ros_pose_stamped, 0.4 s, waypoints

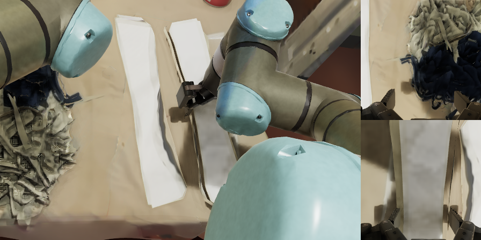R 385 -285 39, 0 0 -100, -10 99 0, 75. L 460 22 168, 0 0 -100, -10 99 0, 87. Camera 3 2 858, 39 -25 -89, -10 -97 23
right_pose: {position: {x: 0.3846, y: -0.2854, z: 0.0394}, orientation: {x: -0.051, y: 0.999, z: 0.001, w: 0.001}}
right_gripper: {position: 0.0752}
left_pose: {position: {x: 0.4601, y: 0.0223, z: 0.1682}, orientation: {x: 0.052, y: -0.999, z: -0.002, w: 0.001}}
left_gripper: {position: 0.0874}

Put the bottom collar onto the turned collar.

right_pose: {position: {x: 0.4045, y: -0.2210, z: 0.0706}, orientation: {x: -0.052, y: 0.999, z: 0.005, w: -0.001}}
right_gripper: {position: 0.0666}
left_pose: {position: {x: 0.4598, y: 0.0232, z: 0.1681}, orientation: {x: 0.052, y: -0.999, z: -0.003, w: 0.001}}
left_gripper: {position: 0.0876}
